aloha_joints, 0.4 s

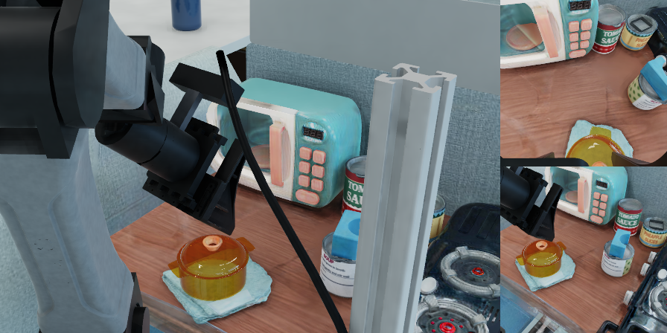R joints 34 73 35 -17 32 33, 267 98 87, 70 -16 -69, -18 -98 5, 66. Camera -224 -315 511, 71 51 -48, 58 -81 0
[0.602, 1.279, 0.613, -0.291, 0.565, 0.579, 0.89]

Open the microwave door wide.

[0.458, 1.418, 0.778, -0.052, 0.362, 0.284, 0.57]
